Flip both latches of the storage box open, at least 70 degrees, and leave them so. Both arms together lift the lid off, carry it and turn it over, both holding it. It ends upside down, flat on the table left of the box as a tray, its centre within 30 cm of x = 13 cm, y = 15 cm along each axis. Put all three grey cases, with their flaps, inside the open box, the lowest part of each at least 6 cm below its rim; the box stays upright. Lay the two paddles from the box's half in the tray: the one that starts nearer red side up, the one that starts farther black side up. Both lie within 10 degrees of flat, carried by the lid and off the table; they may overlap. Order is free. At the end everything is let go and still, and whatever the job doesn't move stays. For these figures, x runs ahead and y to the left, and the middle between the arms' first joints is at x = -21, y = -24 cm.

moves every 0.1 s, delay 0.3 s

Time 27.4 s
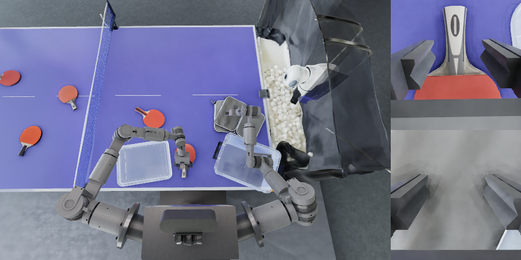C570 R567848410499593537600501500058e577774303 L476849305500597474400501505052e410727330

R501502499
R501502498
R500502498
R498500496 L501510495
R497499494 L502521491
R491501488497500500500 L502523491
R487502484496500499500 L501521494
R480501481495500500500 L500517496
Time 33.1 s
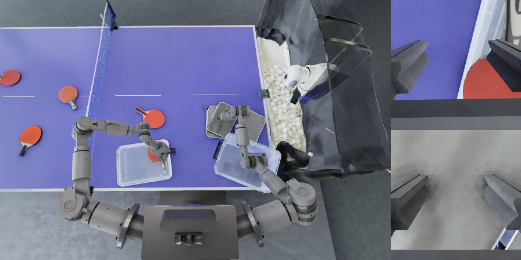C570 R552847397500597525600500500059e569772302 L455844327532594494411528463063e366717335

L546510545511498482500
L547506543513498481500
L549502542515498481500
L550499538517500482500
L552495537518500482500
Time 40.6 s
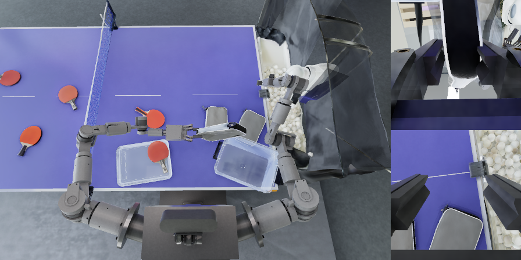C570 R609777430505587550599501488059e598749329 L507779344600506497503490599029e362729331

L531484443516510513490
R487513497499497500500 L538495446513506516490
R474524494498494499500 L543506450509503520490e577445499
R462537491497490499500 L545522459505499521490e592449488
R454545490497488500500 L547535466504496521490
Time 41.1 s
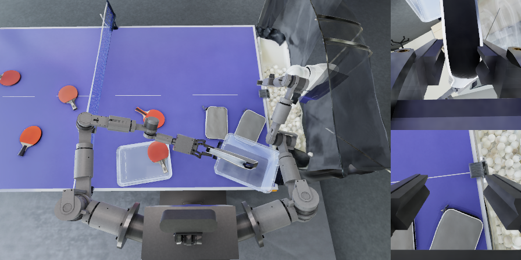C570 R609778430505587550599501489059e599750328 L522769314593532482530463588029e377705336

R452548489497488500500 L539549478502496518490
R452550489496487500500 L532556489502498513490
R452549489496487500500 L520558501501499507490e545521481
R453549488497487500500 L511555508e519543497
R451548487498487500500 L506550511e509545501
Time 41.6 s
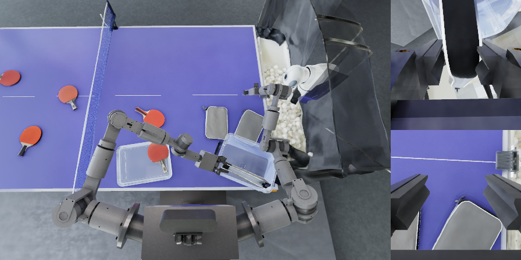C570 R588799425497589545600499508059e593759321 L545787296576563487539470587029e421684328

R450545486498487500500 L505546509
R449544485498487500500 L503535506
R449544485499487501500e480509486 L502525505
R455545486499489501500e482507487 L502520503
R460546487499491501500 L502518503
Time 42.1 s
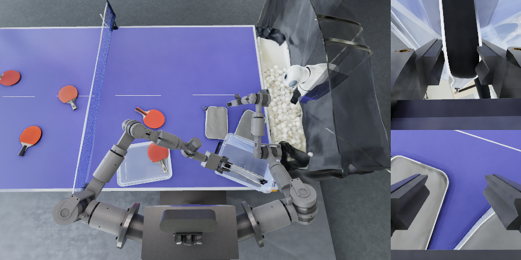C570 R562824419487591539594499533059e585767314 L551813302574566489539471587029e434700323

R476537492499494500500 L501509503500500500515
R489529496 L500502500500500500515e503499498
R496514499 L500501500500500500510
R500503500
hold
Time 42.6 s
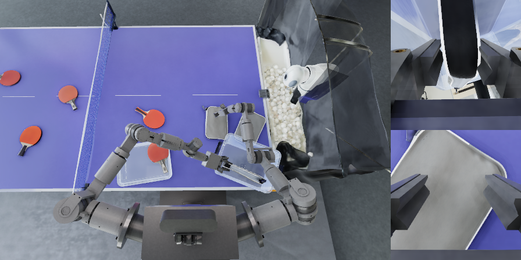C570 R542847412480592535587500549059e578770309 L552821304574566489539471587036e436707321

hold
hold
hold
hold
hold
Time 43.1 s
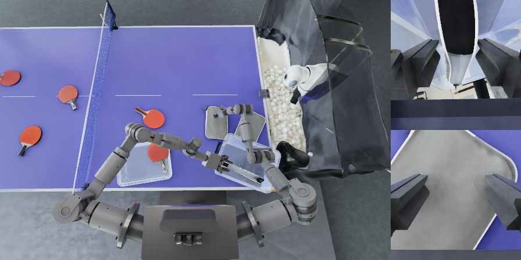C570 R542850411481592534587500549059e578770308 L552820304574566489539471588041e437706321

hold
hold
R496509501500498500500 L487489502
R493519501500497500500 L475478504
R495517501 L467475503495498498508
R499512500 L462474504491496497508
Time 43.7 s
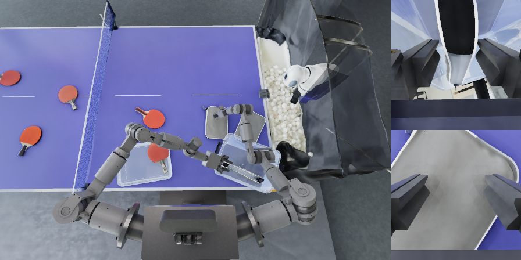C570 R541850411480592534587501550059e578770309 L551820303574566488539472587041e434706322

R501506500 L458486496478490493505
R501502500 L456497490466485490500
L451510483462483489500e422565505
L449515481462482488500
L446520476464482490500
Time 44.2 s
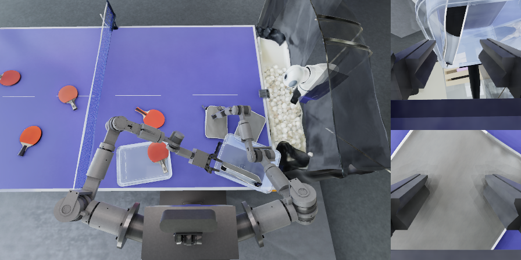C570 R538855413479591534586501551059e578769310 L532809302581555481529491595047e407711333

L441526473468483491500
L440529473471483492500
L441531472474483494500
L443531471475483494500
L443532470475484494500
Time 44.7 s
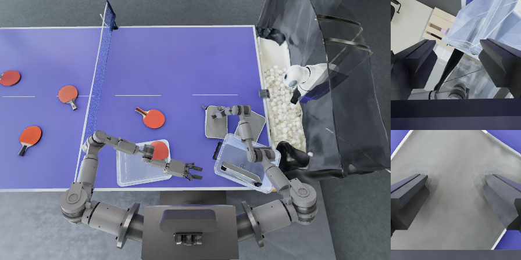C570 R538855413479591534586501551059e578769310 L504817290596522483504550587047e369746325

L446535467475483495500
L450536464474481495500
L458540459472479494500
L465542456470477494500
L481541460472479496500
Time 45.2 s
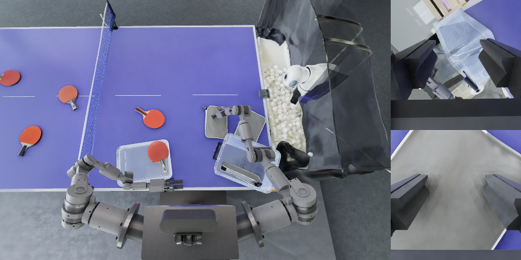C570 R538855413479591534586501551059e578769310 L474835276599508509489585552047e350770297

L496538467476481497500
L510525484485488498500
L520513497493494499500
L514505503497498500500
L504501500
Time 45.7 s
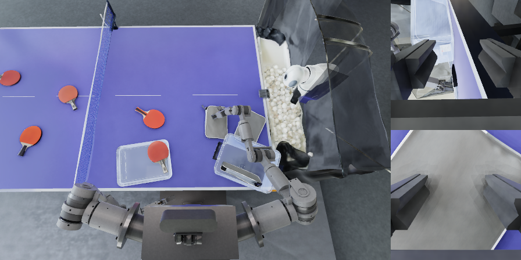C570 R538855413479591535586501551059e578769310 L463856257591512540487599500047e354789262

hold
hold
hold
R496501495
R492501491
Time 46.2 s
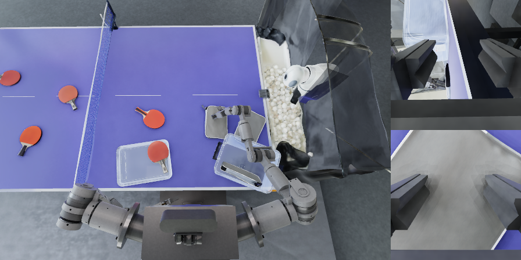C570 R538855413479591535586501551059e578769310 L468859257589513543488599495047e358791258

R488501486
R485501482
R482502478500500500500
R479502475
R478502474500501500500
R478502474
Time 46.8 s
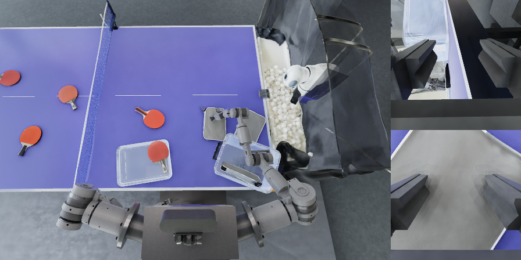C570 R535855408479591536586500550059e575772304 L468859257589513543488599495047e358791258

R478502474
R478502473499501500500
R479502474
R478502473e497508483
R479502473500501499500e500508484
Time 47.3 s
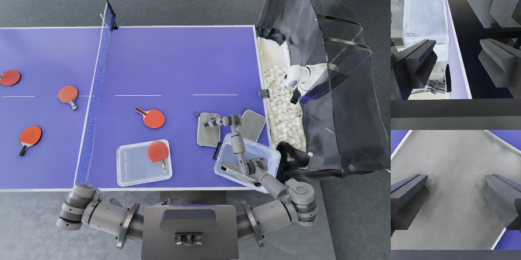C570 R523855395480591536587500549059e569778293 L468859257589513543488599495047e358791258

R480502473
R480502472
R480502472
R480502473500501500500e500506487
R480502472e504506489
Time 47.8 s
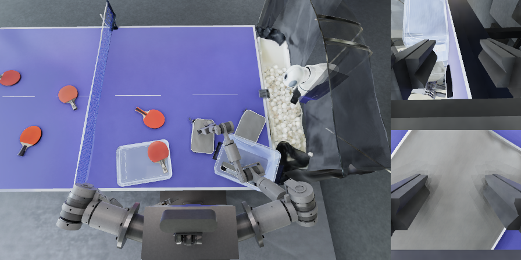C570 R512855382481591537588500547059e565782284 L468859257589513543488599495047e358791258

R482502472499500500500
R483502471499501500500
R484502470
R485502469500501499500e504506490
R488502468e509507492
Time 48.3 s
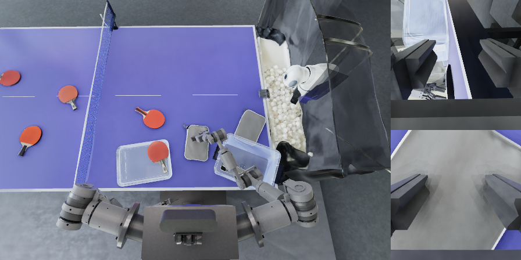C570 R501855368481591538589500545059e564784275 L468859257589513543488599495047e358791258

R493503469500501499500
R495502474
R499501479e509505497
R500502488e510504504
R500502496
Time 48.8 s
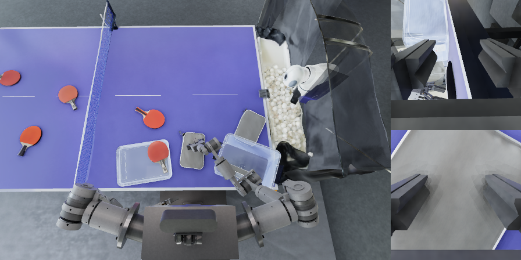C570 R494855352482590539591500542059e564787268 L468859257589513543488599495047e358791258

hold
hold
R501501496499501500500
R501501491
R502501483500501500500e511505499
R502502476500502500500e514506498
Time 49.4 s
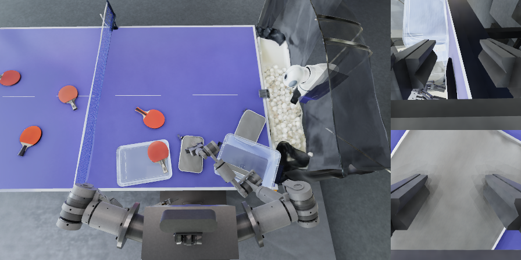C570 R492855347482591538590500543059e566788266 L468859257589513543488599495047e358791258

R503503470499502499500
R502502466
R502502465499502499500
R504502464499503499500e511505490
R503502464e514506494
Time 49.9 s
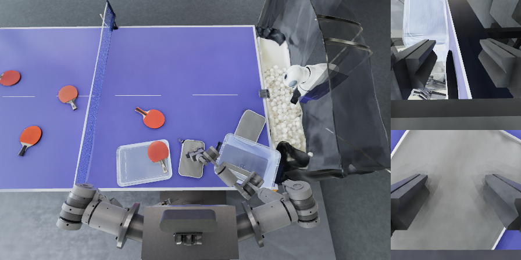C570 R493855337483591539592500540059e570791262 L468859257589513543488599495047e358791258

R503503465499501499500
R504502465
R503501465499502500500e509504487
R503502465e509503490
R503502465500501499500
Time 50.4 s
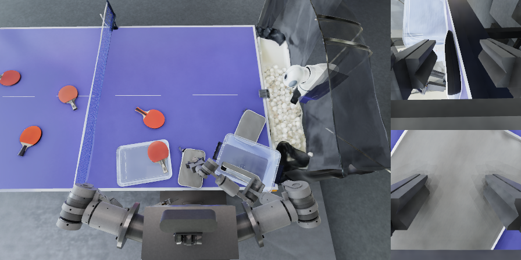C570 R494855318485591538593500536059e573793254 L468859257589513543488599495047e358791258

R504501466500502499500
R503501466499502500500e506502489
R503501471e506502497
R502500478
R501501488
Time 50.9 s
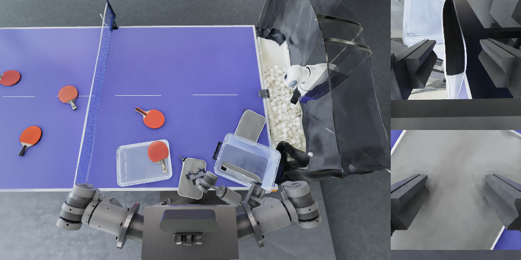C570 R495855300486591538594501533059e576794245 L468859257589513543488599495047e358791258

R502501497
hold
hold
R501484500 L509499501499497499500
R500467499 L518498502497494498500
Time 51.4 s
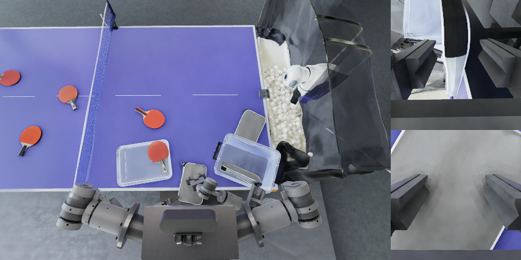C570 R496855292486592538595501533059e578795243 L468859257589513543488599495047e359791257

R502464508500501498500 L519498505497496498500
R505466517501501496500e482495528 L517500507
R511470538502502493500e479492546 L515501508
R517473556503502489500 L515500507
R518475564503502487500 L508500505500500500490
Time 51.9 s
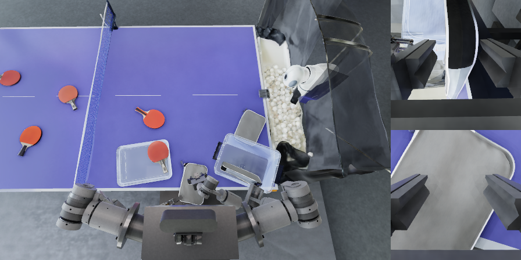C570 R499845294490592537595497532059e574793247 L474858258588513546490599492047e363792255

R519478564503503486500 L502500502500500500490
R520479565504503486500 L500500500500500500481
R521480565503503487500e488474556 L500500500500500500481
R522480566503503487500e492472556 L500500500500500500481
R524480566502503487500 L500500500500500500481
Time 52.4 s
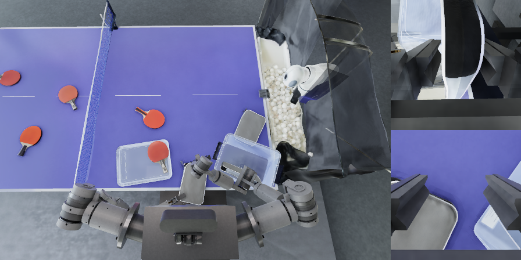C570 R508832323512590541593475528059e562785272 L478859261588512546490599492036e365793256

R527480563500504488500 L500489500500500500490
R531480561500504490500 L500477500500500500490
R538480554497505493500 L500472501499500500481
R545480549494507495500 L500472502499500500482
R555482534489510502500 L500484501501500500483
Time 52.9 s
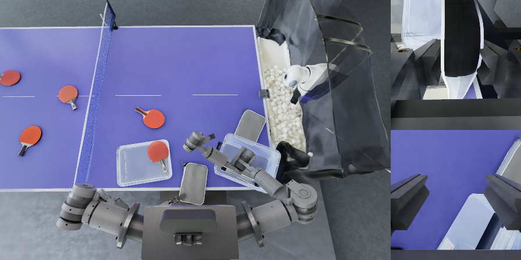C570 R521822357536584542585452522059e557771297 L479855261588512546490599493029e364792257

R562484519485512508500 L499496501501500500490
R567492510489515511500e541502517 L500499500500500500490
R569500506494517513500e545513505 L501499500501500500490
R569512507503518511500
R568519512510519508500
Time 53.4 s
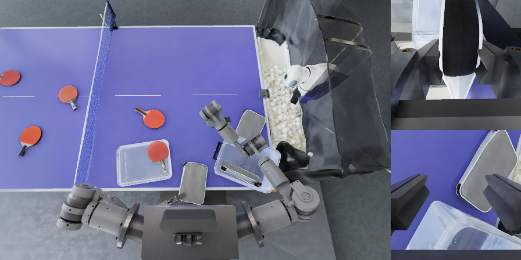C570 R548812376539590520589458516059e569761315 L479847261588513546490599491027e358790261

R565527514517519505500
R562531517523520503500
R560536517525520502500e529541445
R558538518526520501500e521537440
R554541515524519501500
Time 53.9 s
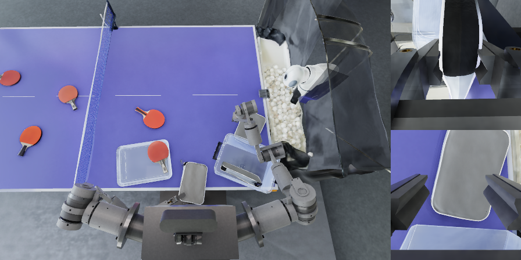C570 R583821383529593524594476478059e593774308 L479847261588513547490599492027e358790261

R547542513521516501500
R531535507513510500500
R516527503506504499500
R507514502503502499500
R502503501
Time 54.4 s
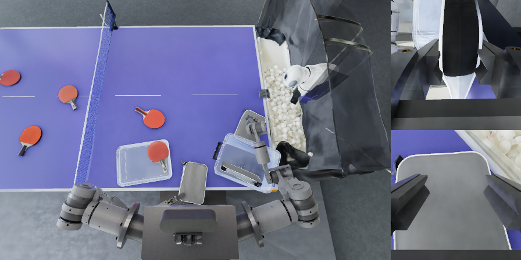C570 R611842392540577550580497440059e606790283 L479846261588513547490599492027e358790261

hold
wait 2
R498509505 L499484504
R495518509 L498467509500499499490
R496516506 L496455522500499497490
R499511503 L494448534501498496490
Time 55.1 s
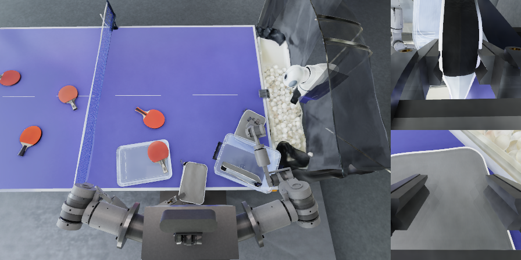C570 R614848394542575552578499437059e607791280 L479845261588513546490599492027e357789262

R500505501 L495447541502499495490
L497449543501500495490
L510449540499506499490
L522449535496512501490
L534453527492518504490
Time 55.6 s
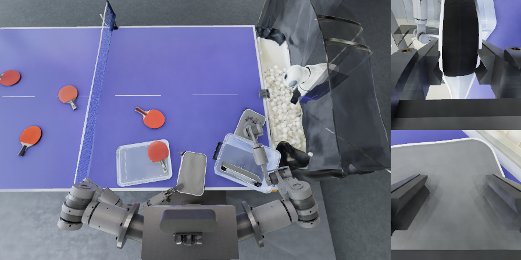C570 R613852397542574553578500438059e605790281 L477820277587506548497600493027e346781275

L544457520490523507490
L550458515489525508490
L553460510487525510490
L556462506483518511490
L557462504480512512490
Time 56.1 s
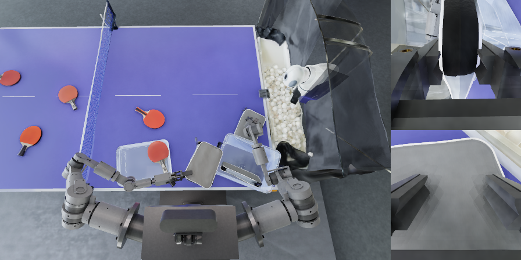C570 R613852397542574553578500438059e605790281 L493795291597517517486597481026e344758306

L557464499474502514490
L557465497472493516490
L555476497473488518490
L552486496473486518490
L542509505480489513490e555472491
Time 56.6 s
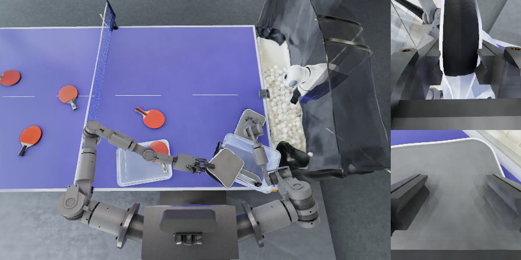C570 R613852397542574553578500438059e605790281 L523775293592537486461576448026e375723334

L534530511487492509490
L521543514492495505490
L512547515
L507546513
L507542513
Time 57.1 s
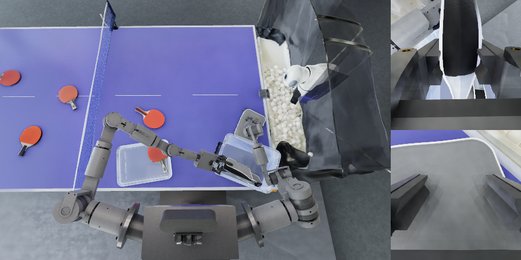C570 R613852397542574553578500438059e605790281 L546779296584553486461539417026e407702334

L505532509
L503523506
L503517505
L502516504
L501509502500500500515
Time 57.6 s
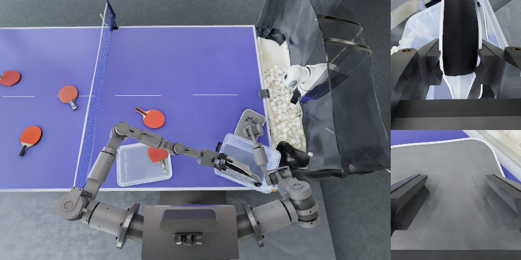C570 R613852397542574553578500438059e605790281 L550800304583554486461538416026e408723332

L500503500500500500515
L500500499500500500510
hold
hold
hold
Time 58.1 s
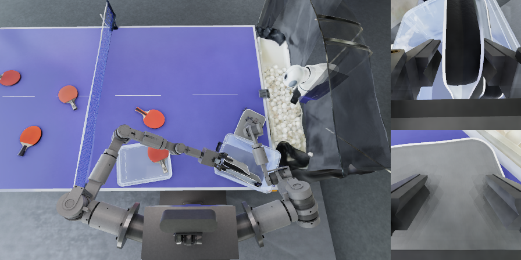C570 R613852397542574553578500438059e605790281 L551805305583554486461538416038e408728331

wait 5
R495501503499500501500 L487492503
R490501507 L475483505
R484500511498499502500 L468483506501500500516
R479501513498499502500 L465485505502500499516
R474500515498499502500 L459502492508500497511
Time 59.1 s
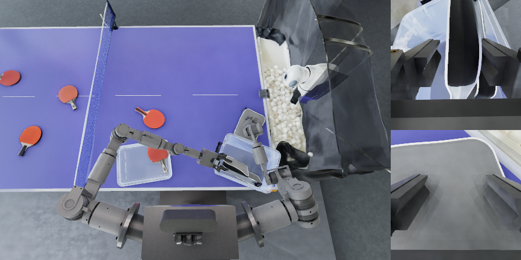C570 R612852398542574552578500438059e604790283 L547802304583553485461538416039e405727332

R470500516497498503500 L453519480514499495500
R469501516497498503500 L452531474516498494500
R468500515497499503500 L454536467516499494500
R466501512496499503500 L453535467516497494500
R466501511496499503500 L452533466517496494500e452566453
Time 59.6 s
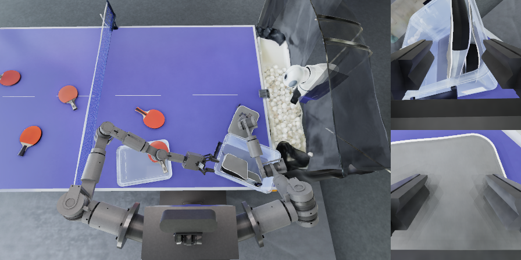C570 R599853405538578550580500439059e596785292 L526803300586550494464553424054e385732332

R466500509497498503500 L450531465517494496500e452563444
R466500507497498503500e476485514 L447528464515492496500
R466501504496499503500e476484513 L447524463515491496500
R464501503496499504500 L447522464517490497500
R464501500496498504500 L450528464517491497500
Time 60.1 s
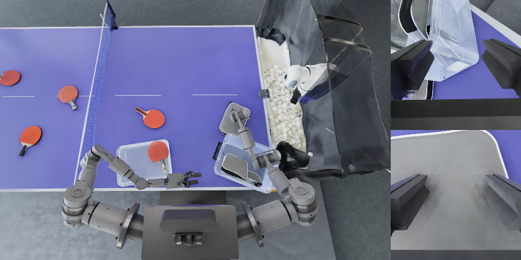C570 R582853411533583545581500442060e585777303 L501820283591539516476579444054e362764310

R465501497496498503500 L453533464517494496500
R465501494496498503500 L458543466516497498500
R500500500500500500500 L500500500500500500500
R500500500500500500500 L500500500500500500500
R494506494 L490510496505499499500
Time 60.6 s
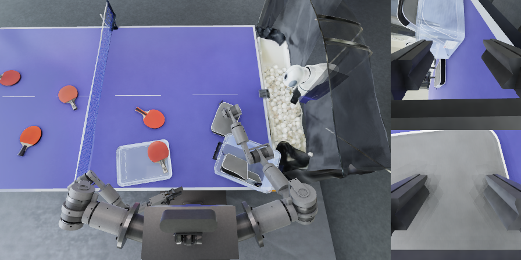C570 R566852412527587541583500444060e575770308 L474836266588524541487595471054e350781281

R492501497 L496505492
R500499500
hold
hold
hold
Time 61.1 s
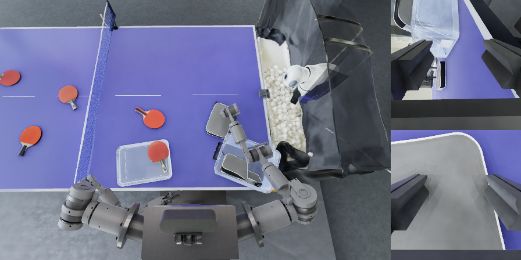C570 R563853411526588540583500444060e574768309 L471840264588524542487595473054e350783276

L504491502497501500500
L509483505495501500500
L492511492504501499500
L472542477514500499500
L479547477515501499500
L492541483512502498500
L506527494508501499500
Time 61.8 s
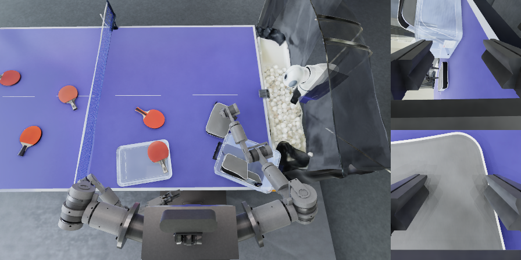C570 R563853411526588539583500444060e574768309 L470841263588521542488597477054e351784276

L517513502504500500500
L512506503
L503501501
hold
hold
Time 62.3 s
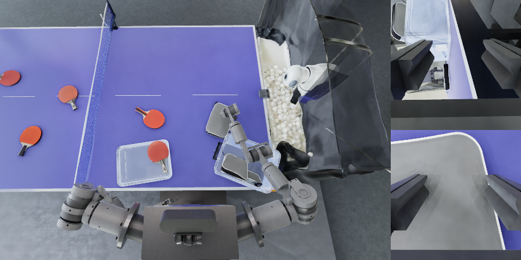C570 R563853411526588539583500444060e574768309 L469857257589513543489599493054e362791262

hold
R495501498
R490501496499499501500
R483500492498499502500
R477501489498499502500
R473501485498499502500
R471501481497499502500
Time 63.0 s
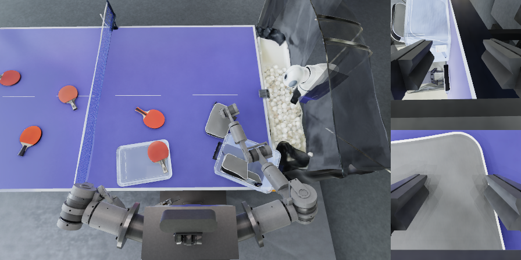C570 R561853410526589539583500445060e573768309 L470857257589513543489599493054e363791262

R472501478497498502500
R473501477497498502500
R476501476497499502500
R477501475497499502500
R477501473
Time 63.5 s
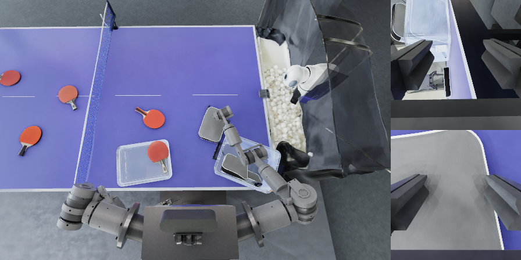C570 R547853401521591535585501447060e567769305 L470857257589513543489599493054e363791262

R478501472498500501500
R480502472497499502500
R481502471497499502500
R481501470
R481501470498499501500e500508488
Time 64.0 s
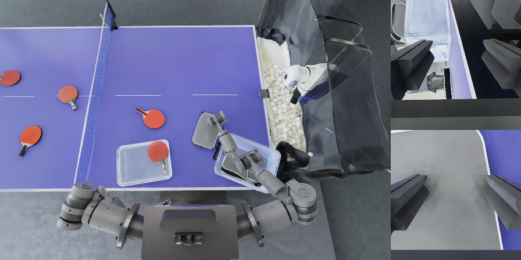C570 R535853387518593532586501449060e562772298 L470857257589513543489599493054e363791262

R483502470497499501500e503508491
R485501472497499501500
R488501476
R490501480498499501500
R495501489e504503499
